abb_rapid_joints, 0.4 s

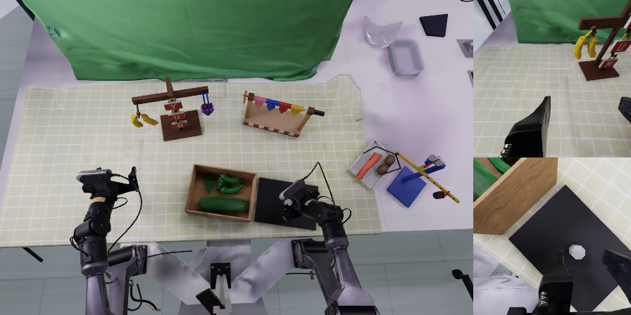R joints -5 54 -21 14 41 -50, 165 -252 71, 30 21 -93, 60 -80 1, 57. L joints 13 43 -27 -28 25 33, 255 313 192, 82 0 -57, 0 -100 1, 96. Camera 22 1 1045, 30 -7 -95, -4 -100 6
T_ROB_R: MoveAbsJ [-5.4,54.2,-21.1,14.3,41.2,-50.0], vmax, fine, tool0;
T_ROB_R: g_MoveTo 57.3;
T_ROB_L: MoveAbsJ [12.8,43.0,-27.0,-27.5,24.7,33.3], vmax, fine, tool0;
T_ROB_L: g_MoveTo 96.4;

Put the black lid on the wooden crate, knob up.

T_ROB_R: MoveAbsJ [-5.8,54.0,-21.0,14.8,40.6,-49.2], vmax, fine, tool0;
T_ROB_R: g_MoveTo 58.3;
T_ROB_L: g_MoveTo 97.4;
